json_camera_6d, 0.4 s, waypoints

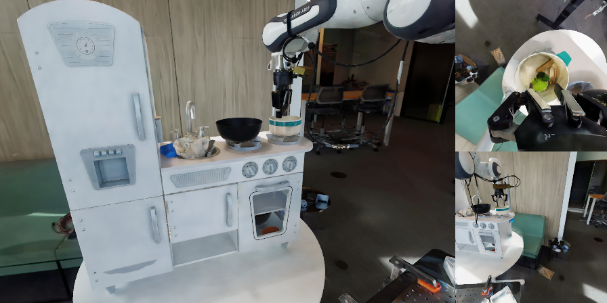R 213 -145 907, 4 95 30, -59 27 -76, 52. Camera 518, -3 -95 -31
{"arm": {"position": [0.213, -0.145, 0.907], "rotation": [0.807, 0.147, -0.572, -0.589, 0.269, -0.762], "gripper": 0.052}}

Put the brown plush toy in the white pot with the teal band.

{"arm": {"position": [0.166, -0.176, 0.876], "rotation": [0.941, 0.024, -0.337, -0.326, 0.324, -0.888], "gripper": 0.066}}
